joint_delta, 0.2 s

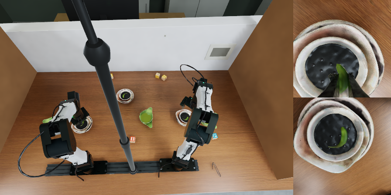R joints -20 96 77 -70 0 19, 281 -352 144, 0 0 -100, -63 -77 0, 100. L joints 13 87 53 -47 -4 -27, 272 324 79, 13 11 -99, 66 -76 0, 10. Camera -175 -49 995, 55 -4 -83, -4 -100 2

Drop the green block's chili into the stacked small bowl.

R500500500500500500501 L508498490516500511490
